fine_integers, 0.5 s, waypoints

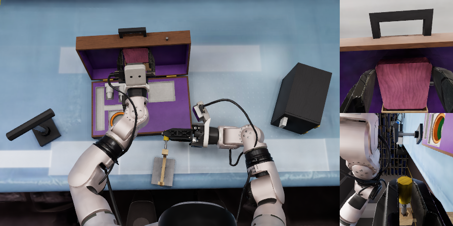R 270 41 108, 7 100 -3, 4 -3 -100, 13. L 477 122 163, 99 7 -8, 7 -100 -1, 66. Camera 98 33 940, 27 0 -96, 0 -100 0
27049,4100,10796,-15985,199,-852,1321,47660,12226,16313,-22744,-685,-20908,6568

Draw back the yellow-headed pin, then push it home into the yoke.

27054,4108,10824,-15991,207,-854,0,48192,12378,15592,-22722,-684,-20890,2442
